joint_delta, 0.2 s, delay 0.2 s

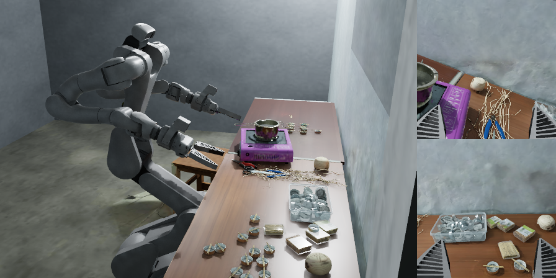R joints -144 4 8 -167 5 -24 6, 216 -261 240, 94 -1 -35, -1 -100 0, 119. L joints 141 -18 -9 -168 -17 31 -11, 221 257 245, 94 0 -34, 12 -94 32, 119. Base. Camera 483 -1731 866, -19 92 -34, 98 20 0

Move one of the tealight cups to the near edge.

B516496502
